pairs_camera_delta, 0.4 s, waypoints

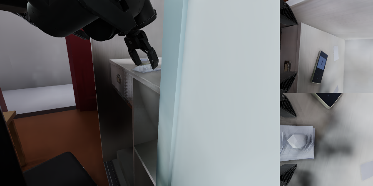R 38 -108 659, 38 72 58, 63 27 -73, 97. L -259 -282 791, 80 28 53, 45 30 -84, 96. Camera 483, 0 -94 -34

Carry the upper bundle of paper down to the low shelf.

R: position x=-1 y=+13 z=+4 rotation rx=-0.2 ry=+0.0 rz=+0.1 grip=-1 | L: position x=+0 y=+0 z=+0 rotation rx=+0.0 ry=+0.0 rz=-0.1 grip=-1
